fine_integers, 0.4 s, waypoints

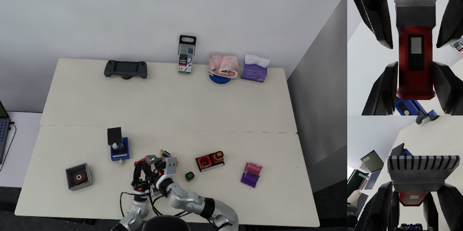R 315 83 187, 74 61 -27, 34 -69 -64, 49. L 314 105 164, 86 -5 51, 34 -69 -64, 36. Camera 26 -6 1099, 47 1 -88, 4 -100 1
31456,8305,18697,-20211,384,-11605,4925,31440,10472,16364,-11727,5588,-21064,3589

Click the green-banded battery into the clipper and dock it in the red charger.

32483,9053,18572,-20144,374,-11676,5022,31443,10479,16368,-11722,5589,-21069,0
